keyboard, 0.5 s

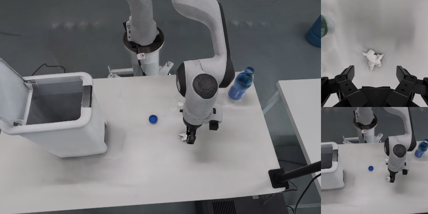R 124 791 314, 0 100 0, -8 0 -100, 78. Camera 881, 1 88 47, 100 -1 0

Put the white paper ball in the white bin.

> d1 f53
